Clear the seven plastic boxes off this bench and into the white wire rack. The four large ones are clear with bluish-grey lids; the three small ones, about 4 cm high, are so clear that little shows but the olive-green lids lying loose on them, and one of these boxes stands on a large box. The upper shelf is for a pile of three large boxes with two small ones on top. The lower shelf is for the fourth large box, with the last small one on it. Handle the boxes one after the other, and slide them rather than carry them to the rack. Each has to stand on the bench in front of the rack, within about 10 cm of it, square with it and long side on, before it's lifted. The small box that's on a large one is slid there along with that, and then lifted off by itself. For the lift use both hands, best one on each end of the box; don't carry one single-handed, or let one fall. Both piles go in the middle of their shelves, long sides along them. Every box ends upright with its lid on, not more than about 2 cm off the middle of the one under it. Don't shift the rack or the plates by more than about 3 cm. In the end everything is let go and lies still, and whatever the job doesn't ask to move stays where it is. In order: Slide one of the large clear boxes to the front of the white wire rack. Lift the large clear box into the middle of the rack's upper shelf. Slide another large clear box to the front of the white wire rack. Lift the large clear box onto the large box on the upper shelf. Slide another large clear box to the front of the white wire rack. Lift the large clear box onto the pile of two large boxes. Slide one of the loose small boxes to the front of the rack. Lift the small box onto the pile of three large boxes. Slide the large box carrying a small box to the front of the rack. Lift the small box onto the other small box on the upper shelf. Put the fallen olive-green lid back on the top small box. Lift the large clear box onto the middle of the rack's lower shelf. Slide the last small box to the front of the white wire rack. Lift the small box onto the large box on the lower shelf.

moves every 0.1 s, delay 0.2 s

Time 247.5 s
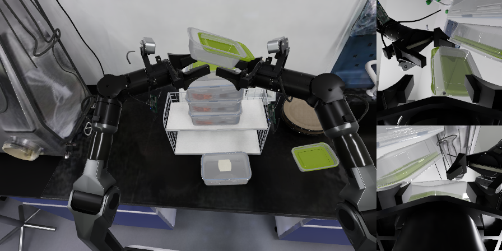C551 R513579362413499549454463419086 L501574362595497531471528591085

R525474505506511502500 L486495516500491499500
R523476505506510502500 L486494515501491498500
R517482504504508502500 L489494511501493498500
R510490503502505501500 L493495506501495499500
R504497502 L497497501
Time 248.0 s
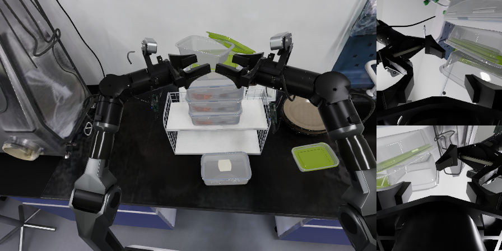C551 R517573362417495555449466421086 L499574365593497537466529589085

R502501502 L499498499
hold
hold
hold
hold
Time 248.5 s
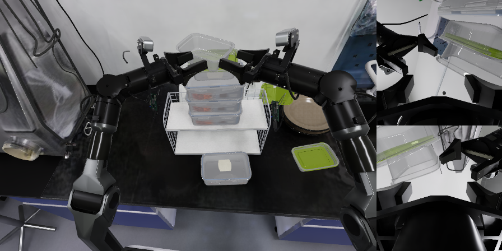C551 R519572362418495557448466422086 L498573366592496539464528589085

hold
hold
hold
hold
hold
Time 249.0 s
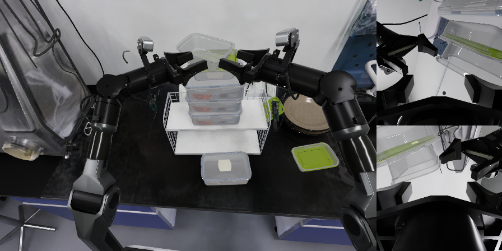C551 R519572362418495557448466422086 L497573366592496539464528589085

hold
R506502492 L491501504499498499500
R512504484499499500500 L483501509498496498500
R517503478 L476501513498494496500
R517501474500497501500 L473500515498493495500
